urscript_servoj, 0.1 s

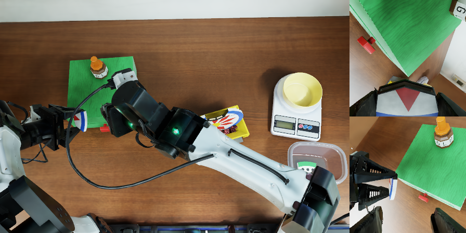R joints 57 104 94 -29 3 32, 293 195 265, 47 64 -61, 52 -76 -40, 41. L joints 37 90 62 -57 51 -31, 304 317 158, 51 -59 -63, 70 -14 70, 57. Camera 28 40 906, 35 1 -94, -1 -100 -1
servoj([0.9965, 1.8121, 1.6487, -0.4989, 0.0527, 0.5623]) # right
rq_move(145) # right
servoj([0.6470, 1.5732, 1.0821, -0.9946, 0.8839, -0.5338]) # left
rq_move(104) # left

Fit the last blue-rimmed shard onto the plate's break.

servoj([1.0111, 1.8436, 1.6227, -0.4863, 0.0544, 0.5422]) # right
rq_move(143) # right
servoj([0.5493, 1.4759, 0.9946, -0.9108, 1.1001, -0.9720]) # left
rq_move(120) # left
